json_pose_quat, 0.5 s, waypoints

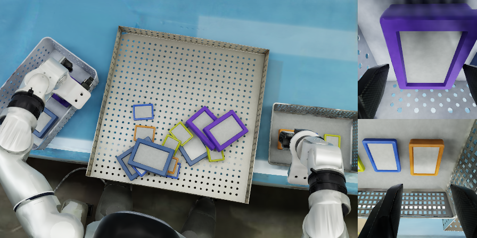R 331 -270 66, 33 4 -94, -15 99 -1, 50. L 321 332 41, 11 29 -95, -92 38 1, 78. Camera 135 -35 966, 19 5 -98, 25 -97 0
{"right": {"position": [0.331, -0.270, 0.066], "rotation": [0.167, -0.074, 0.983, 0.006], "gripper": 0.050}, "left": {"position": [0.321, 0.332, 0.041], "rotation": [0.126, -0.548, 0.822, 0.091], "gripper": 0.078}}

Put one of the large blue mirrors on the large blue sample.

{"right": {"position": [0.331, -0.269, 0.065], "rotation": [0.166, -0.072, 0.983, 0.007], "gripper": 0.051}, "left": {"position": [0.312, 0.307, 0.090], "rotation": [0.090, -0.552, 0.827, 0.054]}}
